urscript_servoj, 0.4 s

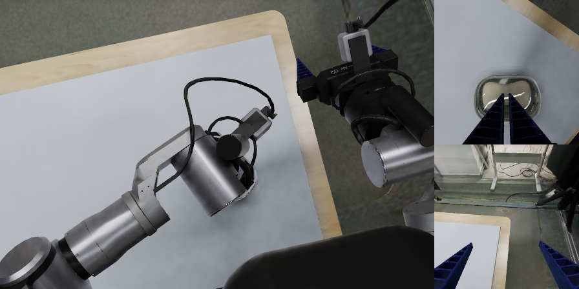R joints 2 -8 1 -120 -12 56 -94, 439 -222 227, 81 11 -58, 12 -99 -2, 103. L joints -40 20 -58 -90 31 72 80, 311 -27 97, 17 -26 -95, -84 -54 0, 9. Camera 163 38 1125, 18 -4 -98, -22 -98 0
servoj([0.0319, -0.1370, 0.0110, -2.0942, -0.2166, 0.9811, -1.6361]) # right
rq_move(0) # right
servoj([-0.6982, 0.3462, -1.0142, -1.5726, 0.5455, 1.2610, 1.3931]) # left
rq_move(233) # left

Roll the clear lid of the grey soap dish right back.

servoj([-0.7087, 0.2735, -1.0331, -1.3985, 0.5354, 1.1581, 1.4361]) # left
